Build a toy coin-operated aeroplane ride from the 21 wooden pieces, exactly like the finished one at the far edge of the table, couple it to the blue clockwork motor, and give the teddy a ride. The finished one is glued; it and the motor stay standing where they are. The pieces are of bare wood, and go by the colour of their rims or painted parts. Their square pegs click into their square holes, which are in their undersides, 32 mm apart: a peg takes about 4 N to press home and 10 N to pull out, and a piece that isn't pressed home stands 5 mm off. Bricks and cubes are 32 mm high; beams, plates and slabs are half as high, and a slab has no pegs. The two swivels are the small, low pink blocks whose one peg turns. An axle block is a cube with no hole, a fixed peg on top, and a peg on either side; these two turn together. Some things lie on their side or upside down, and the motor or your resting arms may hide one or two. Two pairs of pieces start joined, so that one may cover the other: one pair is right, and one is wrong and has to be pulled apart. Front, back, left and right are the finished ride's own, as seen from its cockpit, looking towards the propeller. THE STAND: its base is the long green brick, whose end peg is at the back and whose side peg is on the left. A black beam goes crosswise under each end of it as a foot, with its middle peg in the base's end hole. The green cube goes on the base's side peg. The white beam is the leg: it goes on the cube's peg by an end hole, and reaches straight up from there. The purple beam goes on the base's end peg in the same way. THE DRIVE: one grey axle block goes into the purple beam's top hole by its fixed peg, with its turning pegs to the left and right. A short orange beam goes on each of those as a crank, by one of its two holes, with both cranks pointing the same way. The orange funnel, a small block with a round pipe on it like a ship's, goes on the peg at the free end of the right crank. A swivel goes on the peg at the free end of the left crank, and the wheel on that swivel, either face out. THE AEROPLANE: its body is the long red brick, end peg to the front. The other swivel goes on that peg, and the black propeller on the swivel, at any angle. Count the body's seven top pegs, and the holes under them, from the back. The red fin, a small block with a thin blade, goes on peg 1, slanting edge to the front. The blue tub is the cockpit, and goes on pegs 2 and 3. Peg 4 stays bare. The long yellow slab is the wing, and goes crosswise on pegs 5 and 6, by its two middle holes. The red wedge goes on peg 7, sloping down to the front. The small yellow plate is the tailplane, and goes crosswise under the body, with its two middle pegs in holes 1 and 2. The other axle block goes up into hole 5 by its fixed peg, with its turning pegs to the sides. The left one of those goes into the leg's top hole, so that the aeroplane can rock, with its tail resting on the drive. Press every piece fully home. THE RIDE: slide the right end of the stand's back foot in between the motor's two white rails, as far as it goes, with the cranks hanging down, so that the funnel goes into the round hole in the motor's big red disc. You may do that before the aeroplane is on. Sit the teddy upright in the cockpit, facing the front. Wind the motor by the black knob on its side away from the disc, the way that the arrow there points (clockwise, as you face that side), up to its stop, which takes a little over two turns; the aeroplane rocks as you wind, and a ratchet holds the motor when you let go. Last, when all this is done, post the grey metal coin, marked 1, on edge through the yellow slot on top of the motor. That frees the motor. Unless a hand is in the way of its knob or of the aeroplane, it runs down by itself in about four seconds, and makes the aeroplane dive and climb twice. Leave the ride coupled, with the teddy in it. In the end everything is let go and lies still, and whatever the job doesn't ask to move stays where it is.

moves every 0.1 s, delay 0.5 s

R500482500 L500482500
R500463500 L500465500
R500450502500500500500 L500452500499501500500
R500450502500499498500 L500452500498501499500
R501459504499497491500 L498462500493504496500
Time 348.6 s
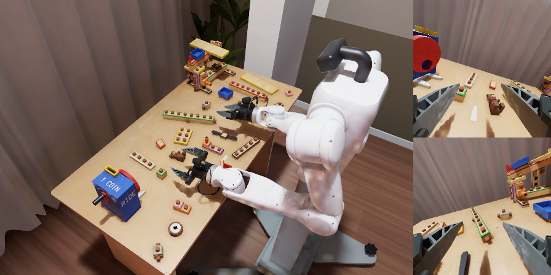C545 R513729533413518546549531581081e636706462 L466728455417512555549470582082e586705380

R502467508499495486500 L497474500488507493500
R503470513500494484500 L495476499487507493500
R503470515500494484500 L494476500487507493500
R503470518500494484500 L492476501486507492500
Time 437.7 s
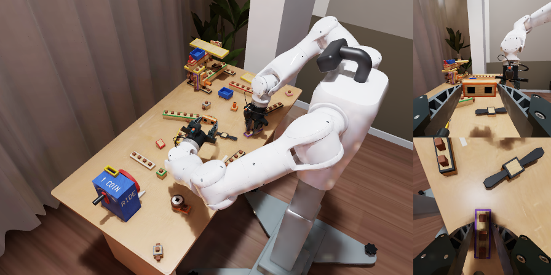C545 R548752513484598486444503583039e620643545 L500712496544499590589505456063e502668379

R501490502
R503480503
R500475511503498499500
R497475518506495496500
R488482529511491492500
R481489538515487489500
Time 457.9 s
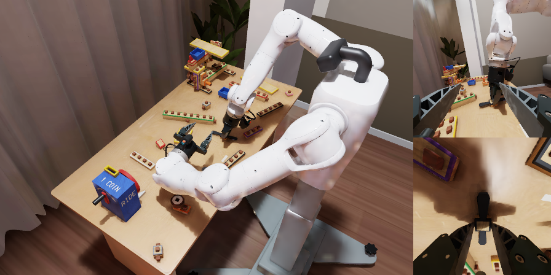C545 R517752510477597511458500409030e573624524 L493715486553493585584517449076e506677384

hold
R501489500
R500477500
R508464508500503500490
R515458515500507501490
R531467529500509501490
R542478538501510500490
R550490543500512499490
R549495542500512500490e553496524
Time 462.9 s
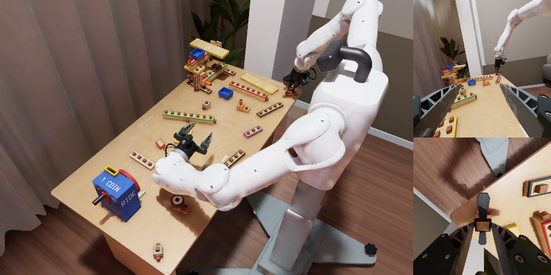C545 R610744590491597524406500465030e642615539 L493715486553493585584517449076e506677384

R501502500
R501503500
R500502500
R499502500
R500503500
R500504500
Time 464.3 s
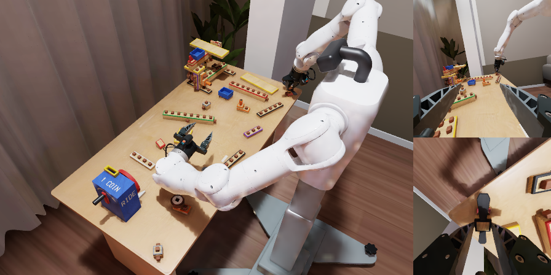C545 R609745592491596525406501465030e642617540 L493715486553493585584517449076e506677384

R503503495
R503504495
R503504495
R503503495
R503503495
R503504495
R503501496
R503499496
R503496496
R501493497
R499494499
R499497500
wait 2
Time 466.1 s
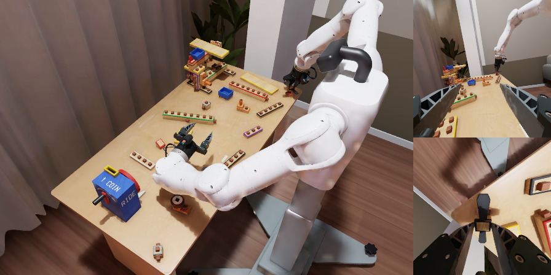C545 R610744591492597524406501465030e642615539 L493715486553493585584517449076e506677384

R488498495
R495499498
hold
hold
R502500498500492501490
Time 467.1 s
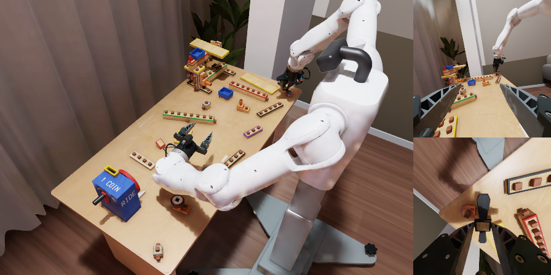C545 R601742587490597524407500463030e640614540 L493715486553493585584517449076e506677384

R509499494501475501490e488492500
R509499495502474501490e486494501
R512500495502476500490
R511501495501478500490
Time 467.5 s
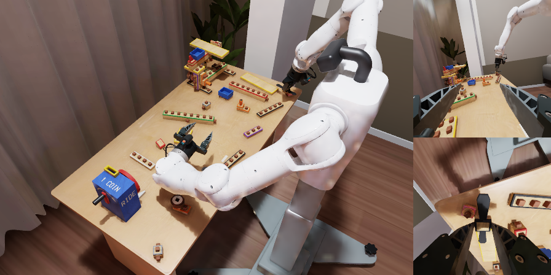C545 R602742585482596521421499438030e640612539 L493715486553493585584517449076e506677384

R508500497501482500490
R507500498500487500490
R505500499500493500490
R503500500e495500501
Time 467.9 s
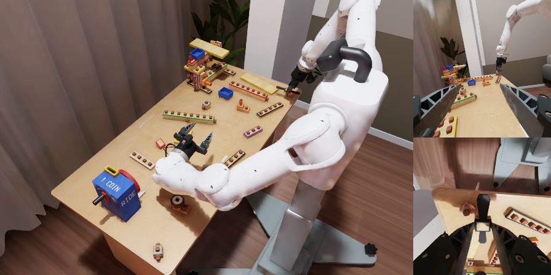C545 R604741582471595513454499411030e636609538 L493715486553493585584517449076e506677384

Re495499501
hold
hold
hold
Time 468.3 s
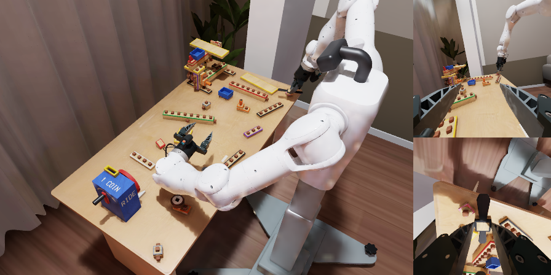C545 R607741580468595507476499403030e635609539 L493715486553493585584517449076e506677384

hold
hold
hold
hold
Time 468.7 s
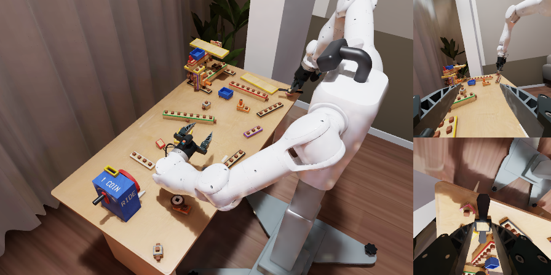C545 R607741580468595507477500403030e634610539 L493715486553493585584517449076e506677384

R503502509
R506504519
R507505526502501500490
R507506525
R505506514
R502506506
R500504500
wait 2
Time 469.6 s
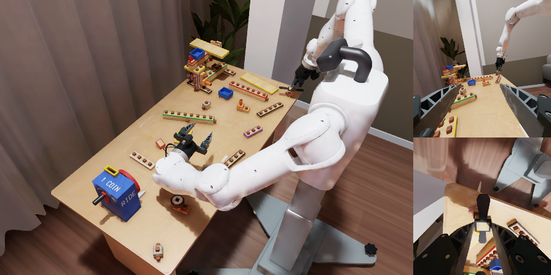C545 R609742587468595508477500403030e635613540 L493715486553493585584517449076e506677384

hold
R500501502
R499501502
R500501501
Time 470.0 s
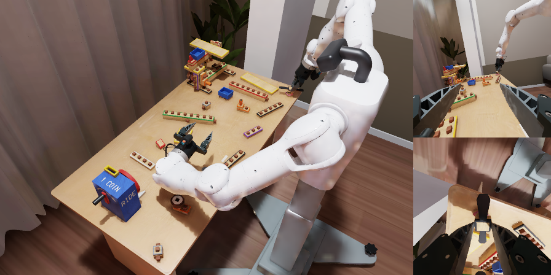C545 R610744589468595508477500403030e636616541 L493715486553493585584517449076e506677384

R500501501
R500502501
R500503500
R500503500
R500503500
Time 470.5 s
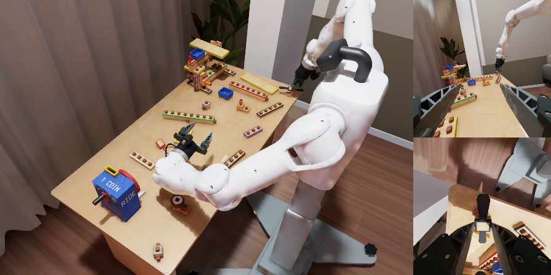C545 R610744589469595508477500403030e636616541 L493715486553493585584517449076e506677384

R499503501
R500504500
R501503499
hold
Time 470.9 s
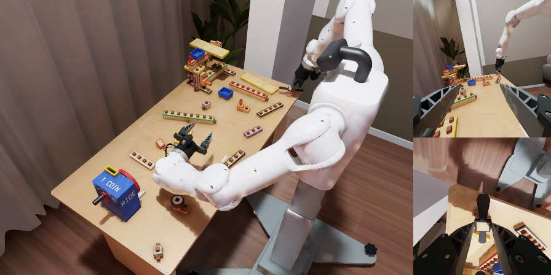C545 R610745589469595508477501403030e636617541 L493715486553493585584517449076e506677384

hold
hold
R500502501
R501504500
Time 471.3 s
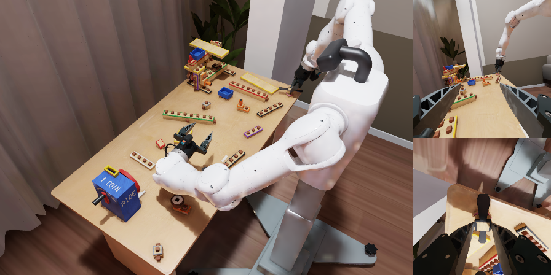C545 R610746590468595508477500403030e636618542 L493715486553493585584517449076e506677384

R501505499
R500504499
R501505499
R501505499
R501504499
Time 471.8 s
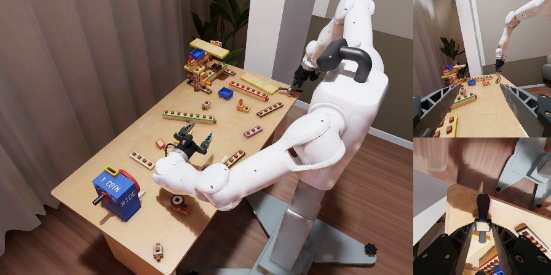C545 R610746590468595508477501403030e636618542 L493715486553493585584517449076e506677384

R501502499
R501502499
R501502499
R501502499
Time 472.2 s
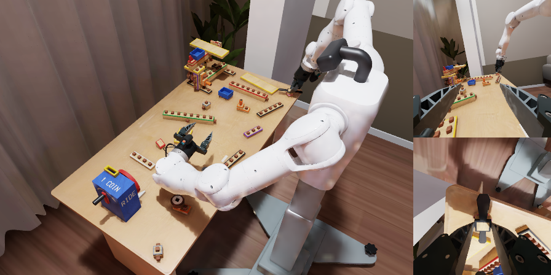C545 R610748590468595508477501403030e636619542 L493715486553493585584517449076e506677384

R501502499
R501502499
R501502499
R501502499
R501502499
R501502499
R501502499
R501502499
R501501500
R500500500
R500500500500500500520
R500500500500500500520
R500500500500500500517
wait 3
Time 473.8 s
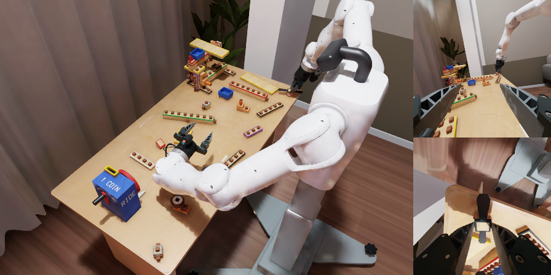C545 R610748590468595508477501403031e636620542 L493715486553493585584517449076e506677384

hold
R504490499
R508479498
R490473494501502502481
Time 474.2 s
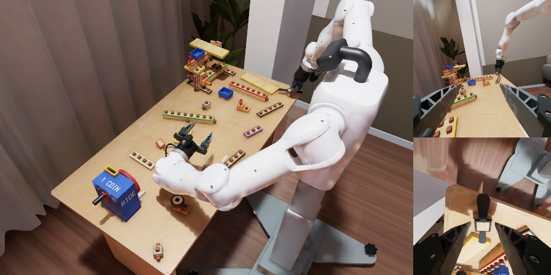C545 R610748590468595508477501403049e636619542 L493715486553493585584517449076e506677384

R471472490502504504481
R450481484502505506488
R440491482503507506500e484488497
R433497479503507507500e481495501
R434499477503506506500
R436501477502506507500
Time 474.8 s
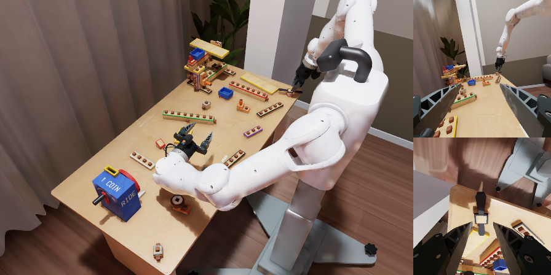C545 R609741588467594510475501403037e635613540 L493715486553493585584517449076e506677384

R434500477502506507500
R435501478502507507500
R435501476502506507500
R436502476502506507500e463513503
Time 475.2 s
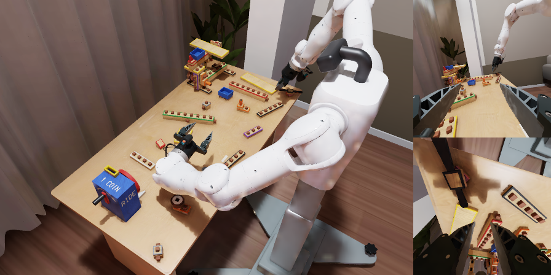C545 R585737583461590519463504407030e630608539 L493715486553493585584517449076e506677384

R435502476502506506500e458514501
R435503477503506506500
R434502478503506507500
R437503477502506506500
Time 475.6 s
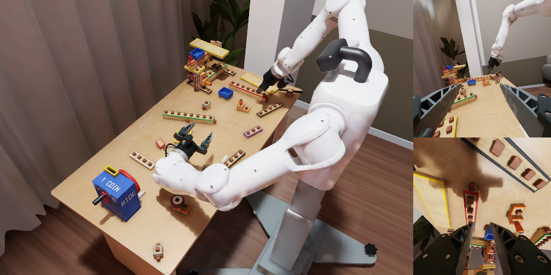C545 R562737577456586527454504411030e625612541 L493715486553493585584517449076e506677384

R437502478503506506500
R446502481503505505500
R456502483502504504500
R468502488501503503500
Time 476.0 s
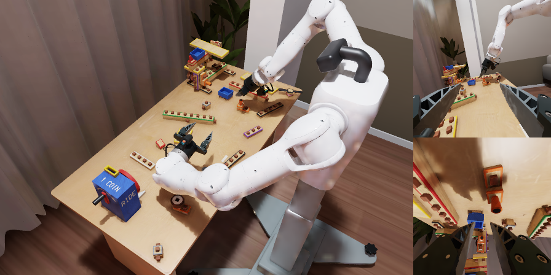C545 R537736570451579536444503417030e610617542 L493715486553493585584517449076e506677384

R474501490501502503500
R486501495
R495500497
hold
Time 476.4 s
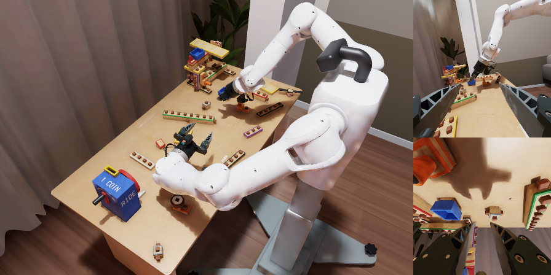C545 R511736562449573545435501424030e592625538 L493715486553493585584517449076e506677384

hold
hold
R494508505
R488515510
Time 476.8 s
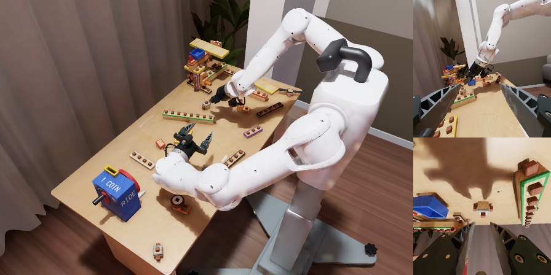C545 R503737559448571547433500426030e585629535 L493715486553493585584517449076e506677384

R488518510
R489516508
R492512505
R493509503
R495506501
R497503500
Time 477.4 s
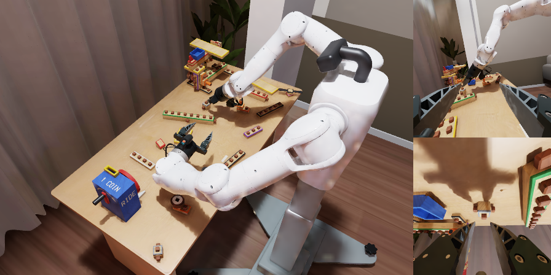C545 R500740562448571548433500426030e584632534 L493715486553493585584517449076e506677384

R499501499500499501470
R499500499500499501470
R500501499500499500484
R500501499500500500488
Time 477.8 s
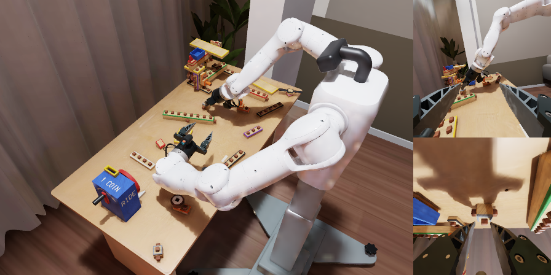C545 R498744564448571548433500426030e581636533 L493715486553493585584517449076e506677384

R500501499500500500488
R500501500500500500488
hold
hold
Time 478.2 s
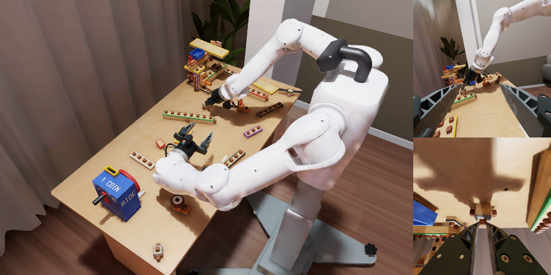C545 R497744565447570548433500426013e581637533 L493715486553493585584517449076e506677384

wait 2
R500491500
R501481500
R517479503
R533483506
R549494507
R554498507
R548502506
R539504505
